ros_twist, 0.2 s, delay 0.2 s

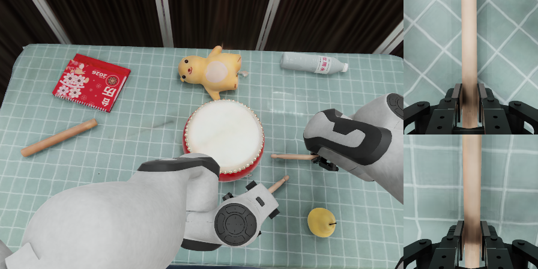R 518 -330 41, -2 12 -99, -100 -6 2, 15. L 328 -112 43, 15 -17 -97, -74 -67 0, 15. Camera 247 1 847, 36 3 -93, 9 -100 1

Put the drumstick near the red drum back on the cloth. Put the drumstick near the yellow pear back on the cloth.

right_twist: {linear: {x: -0.002, y: -0.001, z: 0.006}, angular: {x: 0.00, y: 0.00, z: 0.00}}
right_gripper: {position: 0.000}
left_twist: {linear: {x: 0.001, y: -0.002, z: 0.002}, angular: {x: 0.00, y: 0.00, z: 0.00}}
left_gripper: {position: 0.000}
